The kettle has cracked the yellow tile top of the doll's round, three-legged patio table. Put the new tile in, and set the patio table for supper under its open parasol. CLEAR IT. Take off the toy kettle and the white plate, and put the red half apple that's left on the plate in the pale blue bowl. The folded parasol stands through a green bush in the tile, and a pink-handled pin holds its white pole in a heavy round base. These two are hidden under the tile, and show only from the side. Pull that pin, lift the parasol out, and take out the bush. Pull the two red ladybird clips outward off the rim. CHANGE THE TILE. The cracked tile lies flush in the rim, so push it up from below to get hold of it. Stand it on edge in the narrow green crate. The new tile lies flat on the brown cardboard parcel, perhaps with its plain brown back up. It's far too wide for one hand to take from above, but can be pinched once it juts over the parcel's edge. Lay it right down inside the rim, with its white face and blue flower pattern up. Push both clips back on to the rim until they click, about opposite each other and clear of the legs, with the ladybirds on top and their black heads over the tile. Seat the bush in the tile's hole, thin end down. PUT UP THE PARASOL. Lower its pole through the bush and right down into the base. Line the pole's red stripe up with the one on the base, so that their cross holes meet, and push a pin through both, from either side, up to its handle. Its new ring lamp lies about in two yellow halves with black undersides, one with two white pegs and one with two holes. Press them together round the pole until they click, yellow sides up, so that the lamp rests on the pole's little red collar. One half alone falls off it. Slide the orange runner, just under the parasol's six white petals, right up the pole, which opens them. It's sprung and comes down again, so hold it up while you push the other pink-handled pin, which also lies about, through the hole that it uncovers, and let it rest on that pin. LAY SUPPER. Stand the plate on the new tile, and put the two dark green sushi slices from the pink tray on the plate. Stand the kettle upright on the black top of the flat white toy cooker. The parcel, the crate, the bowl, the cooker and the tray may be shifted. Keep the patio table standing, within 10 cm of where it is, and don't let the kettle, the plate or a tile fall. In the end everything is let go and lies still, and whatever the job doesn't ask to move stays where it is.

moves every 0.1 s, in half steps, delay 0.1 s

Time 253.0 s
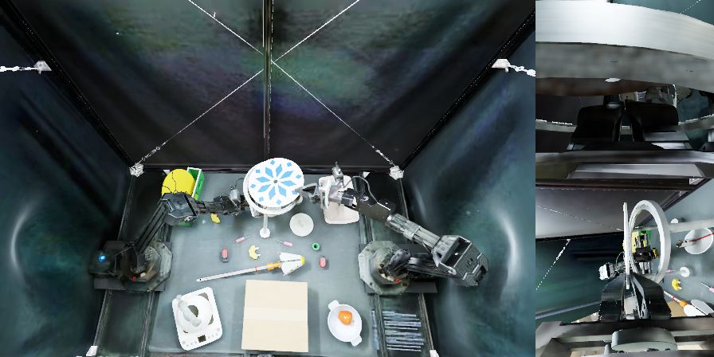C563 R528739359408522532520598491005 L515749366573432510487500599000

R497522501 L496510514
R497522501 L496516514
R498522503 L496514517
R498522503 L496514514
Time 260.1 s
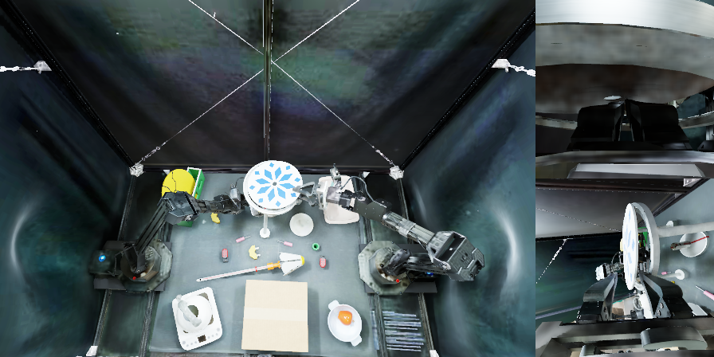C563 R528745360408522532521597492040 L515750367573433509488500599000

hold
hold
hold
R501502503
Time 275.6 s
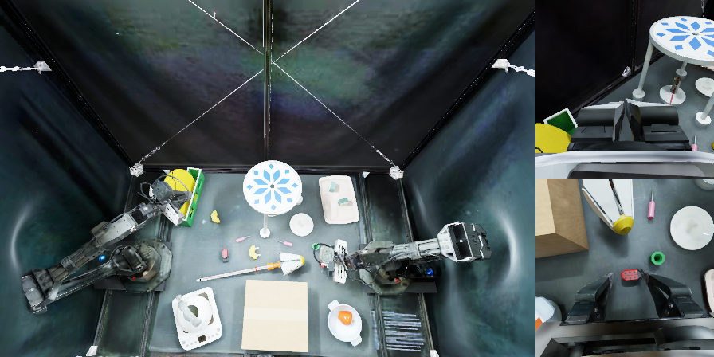C563 R558803308447584509516500599056 L439744359565544562431500572000

R507506500 L511500509
R507506500 L512498511
R507504500 L512500511
R507504500 L512500511
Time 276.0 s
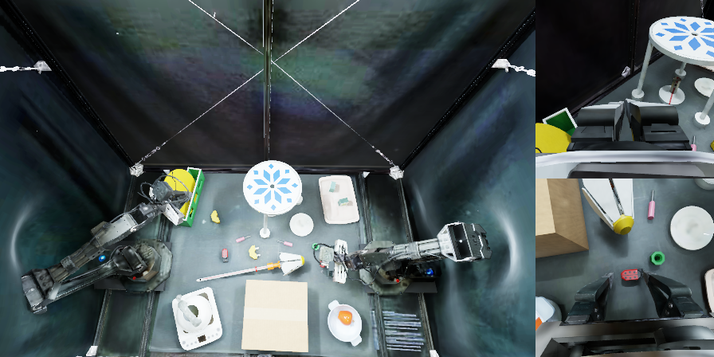C563 R559803308447584509516500599056 L439744359565544562431501572000

R507504500 L512500511
R506504499 L512500511
R507504500 L511500509
R507504500 L512500511
R507504500 L512500511
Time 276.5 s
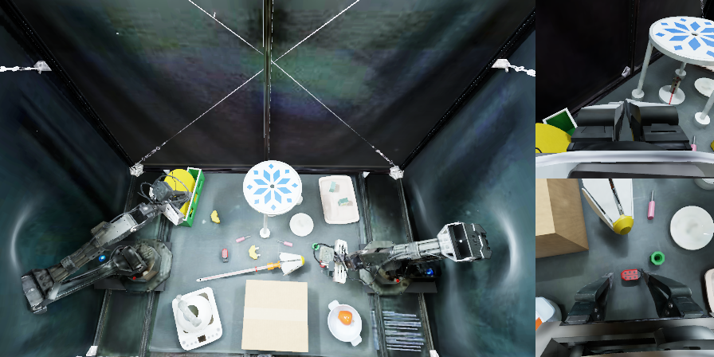C563 R559803308447584509516500599056 L439744359565544562431501572000

R506504499 L512500511
R507504500 L511500509
R507504500 L512498511
R507504500 L509500508
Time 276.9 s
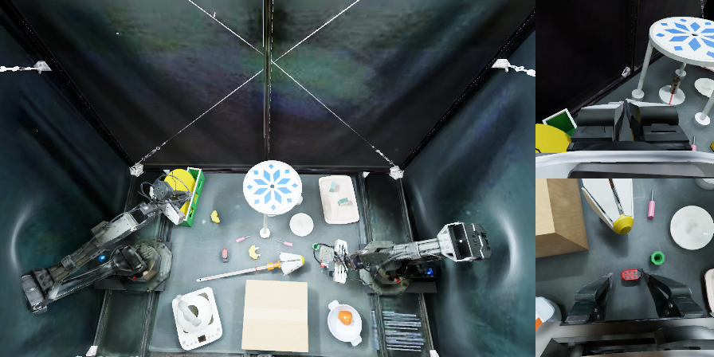C563 R559803308447584509516500599056 L439744359565545562431501572000

R507504500 L507502507
R506504499 L507502507
R507504500 L507500507
R507504500 L507502507
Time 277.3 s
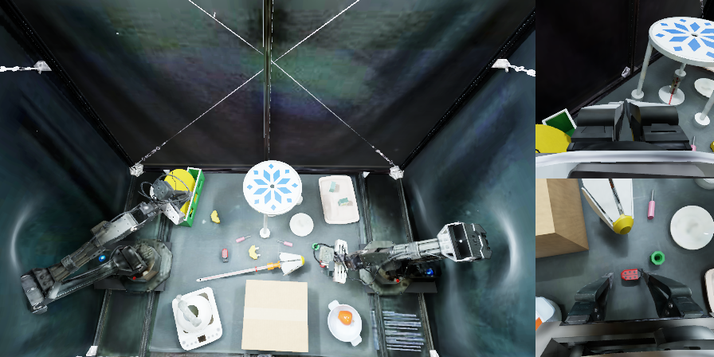C563 R559803308447585509516500599056 L439744359565545562431501572000

R507504500 L507502507
R506504499 L507502507
R506504499498500499460 L507500507
R507504500498500499460 L507500507
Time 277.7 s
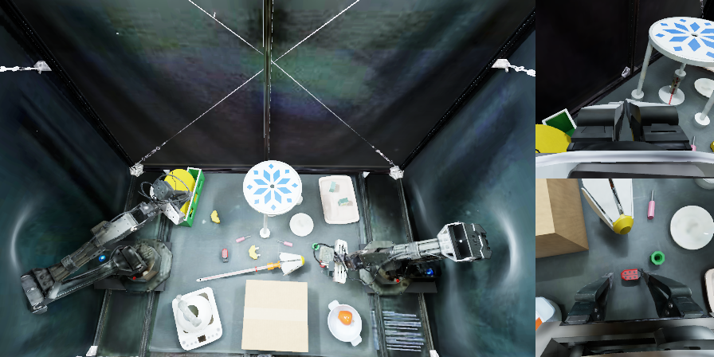C563 R559803308447585509516500599049 L440744359565545562431501572000

R506504499498500499460 L506502506
R504502501497502501461 L506500506
R507504500498500499461 L505502503
R506504499500500500461 L505500503
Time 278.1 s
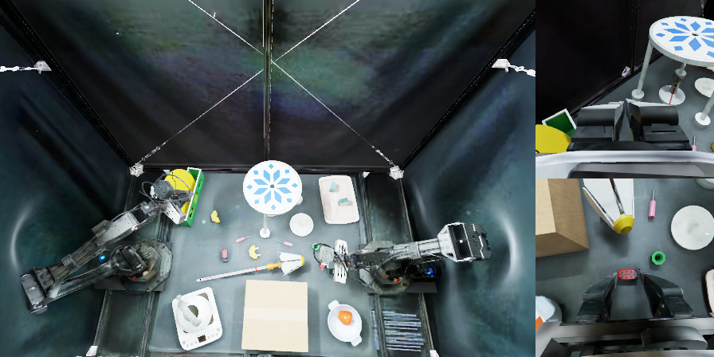C563 R559803308447585508516501599040 L440744359565545562431501572000

R506504502 L505500503
R504504501 L505500503
R506504499 L505500503
R506504499 L505500503
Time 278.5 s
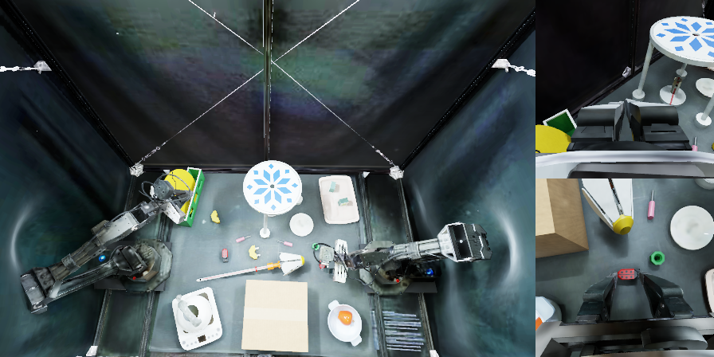C563 R559803308447584508516501599040 L440744359565545562431500572000

R507502500 L505500503
R504500501499502502490 L505502503
R499486502 L505502503
R494474501501500506490 L505500503
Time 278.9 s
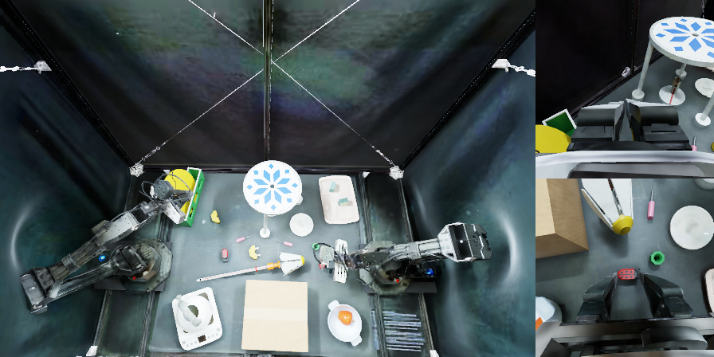C563 R559802308447584508516501599040 L440744359565545562431501572000

R488456504499504504490 L505500503
R482444502499504504490 L505500503
R471432507498510503490 L505500503
R462424513498512503490 L505502503
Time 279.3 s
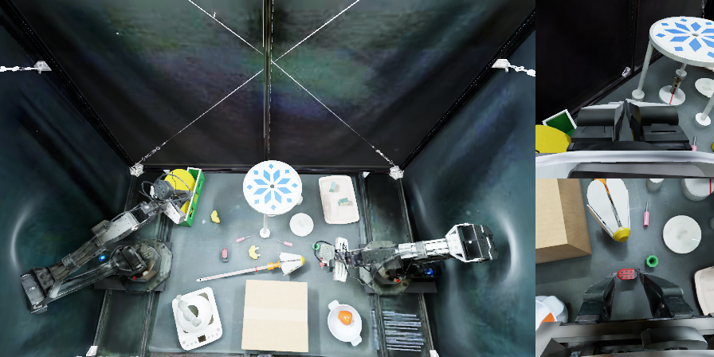C563 R557796309446584510518500598040 L440744359565545562431501572000

R445416521499516502490 L505500503
R436416527499520502490 L505500503
R425416530499520502490 L505500503
R421416529499520502490 L505500503
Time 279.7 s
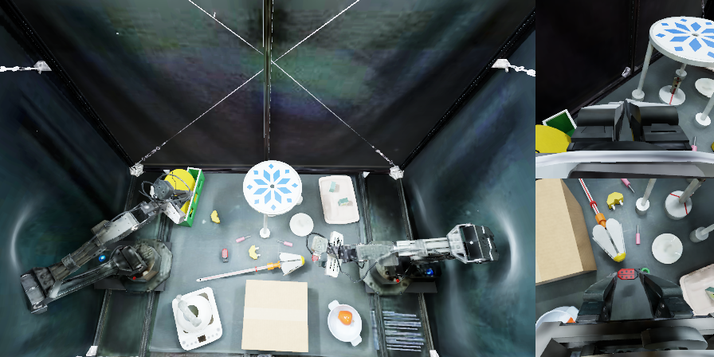C563 R548782313447584514527501596040 L440744359565545562431501572000

R412422531501520503490 L505500503
R409426528499520504490 L505502503
R413436526501518503490 L503502502
R420444526501516503490
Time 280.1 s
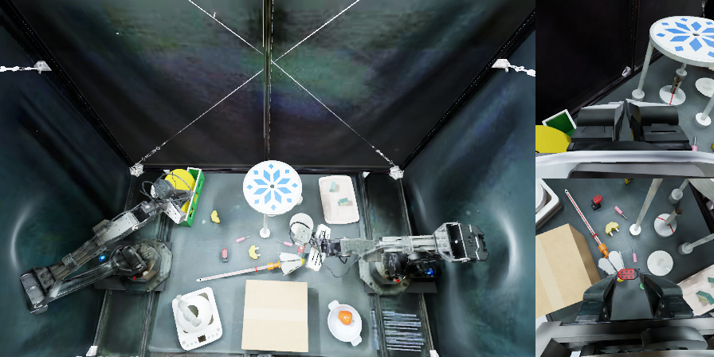C563 R533770317450584519538501593040 L440744360564545562431500572000

R432452522502514504490
R432454522501514506490
R428454522501514506490
R432456522501514506490
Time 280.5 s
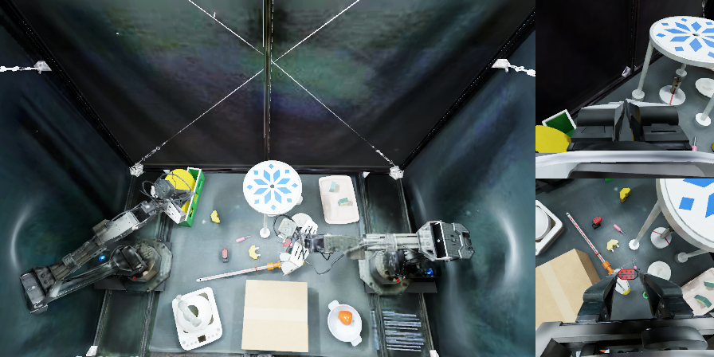C563 R520764320451584524545501589040 L440744360564545562431501572000

R432456522502514504490
R430454526502516504490
R437456523501514506490
R436456525501514506490
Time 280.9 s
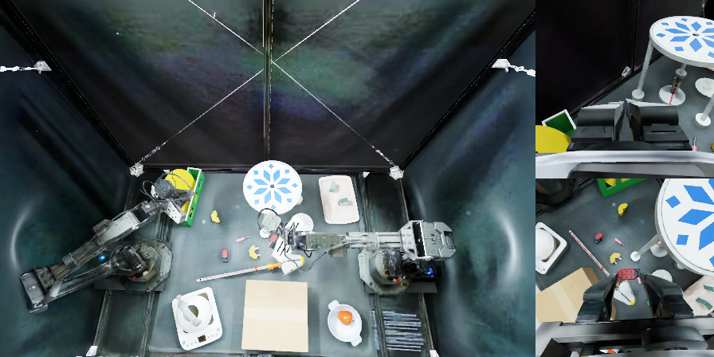C563 R509759323454584528552501585040 L440744360564545561431501572000

R431454528501516506490
R445458526501514506490
R445458528501516506490
R437452533501518506490
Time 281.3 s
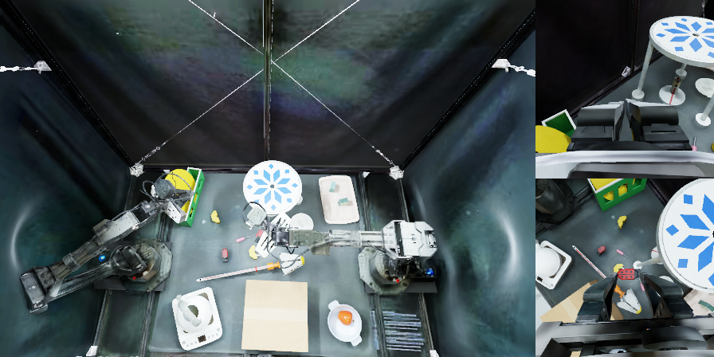C563 R498756326456584531559501581040 L440744360564545561431501572000

R453460527503514507490
R455458528503514507490
R449454533503518507490
R446452538503520507490
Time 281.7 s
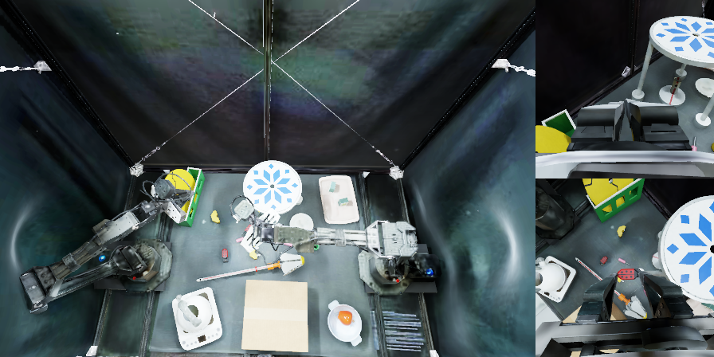C563 R488753330459584535565501576040 L440744360564545561431501572000

R452452540501520506490
R468456529501514506490
R480462527503512507490
R483464529502512508490
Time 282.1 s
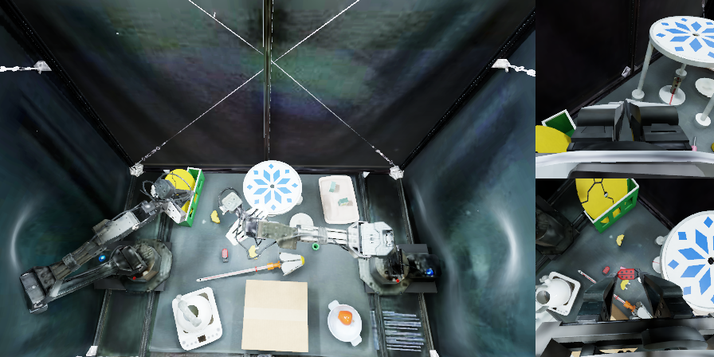C563 R480750335463585538572500570040 L440744360564546561431501572000

R496462531501510510490
R511462534501508510490
R512464525502506508490
R516464520502504508490
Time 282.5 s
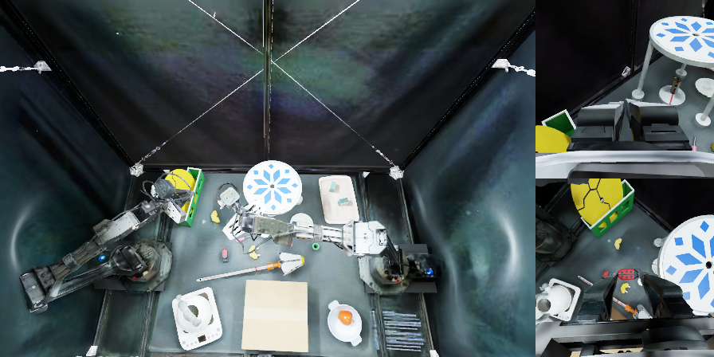C563 R479750339464585539575501567040 L440744360564546561431501572000

R519464515502502508490
R521462516502500508490
R518458517503500509490
R519456518503502509490
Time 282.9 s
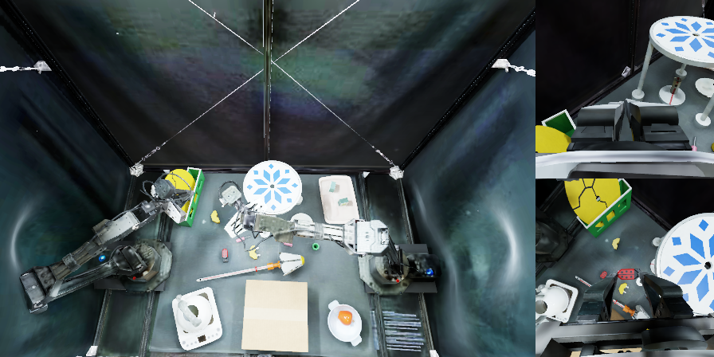C563 R480752341465585539575501566040 L440744360564545561431501572000

R519456515503502509490
R517454514503500509490
R514456512503500509490
R512458511503502509490
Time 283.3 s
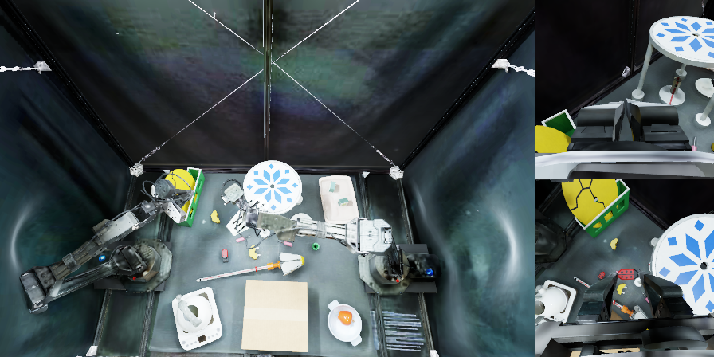C563 R481752342464585539575501566040 L440744360564546561431501572000

R511456505502500508490
R508456506502500508490
R509456504504500508490
R510454507504502508490
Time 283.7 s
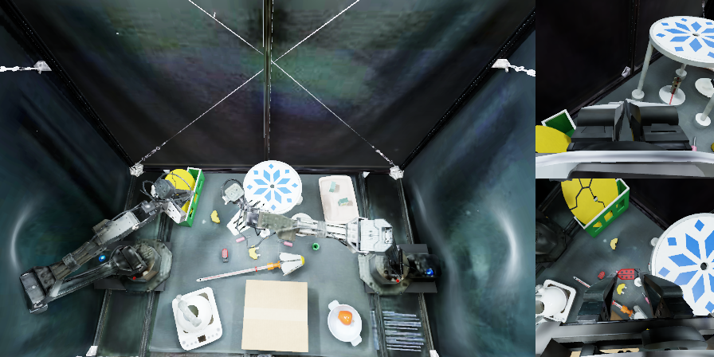C563 R482752342464585539575501566040 L440744360564545561431501572000

R508454506503502509490
R508456506503502509490
R507454504503500509490
R507454504503500509490
R507454504503500509490
R507454504503502509490
R507454504503502509490
R507454504503500509490
R507456504503500509490
R507456504503500509490
R507456504503502509490
R508454506503502509490
R508454503503500509490
R508454506503500509490
R509456504502502508490
R508454506503502509490
R507454504503500509490
R507456504503500509490
R508454506503502509490
R507454504503502509490
R508454506503500509490
R510456507503500509490
R516456513503502509490
R519454515502502508490
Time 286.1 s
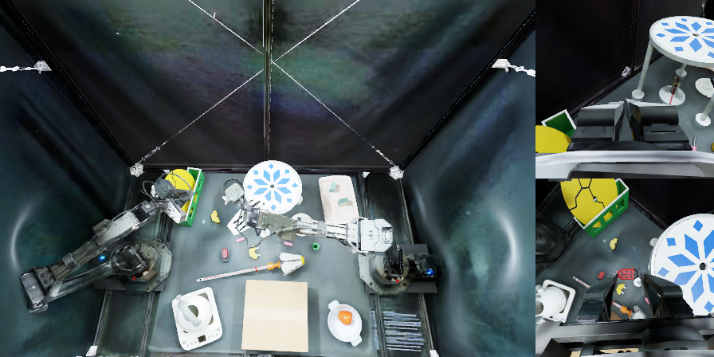C563 R482752342464585539575501566040 L440744360564545561431501572000

R521454519502502508490
R524454521504500508490
R521456519504500508490
R521454516503500509490
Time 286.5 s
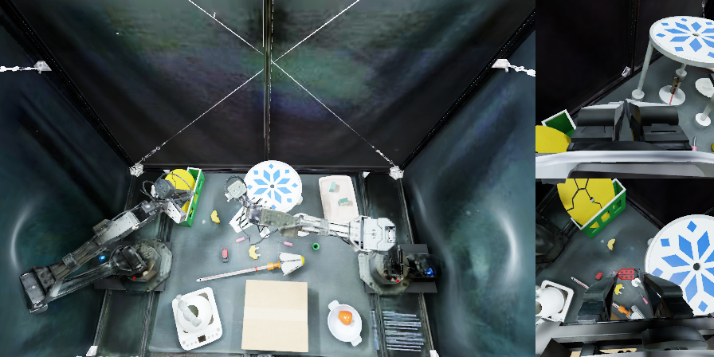C563 R484751345465585539575501566040 L440744360564545561431501572000

R519458515503500509490
R519458515503502509490
R519456515503500509490
R521456516504500508490
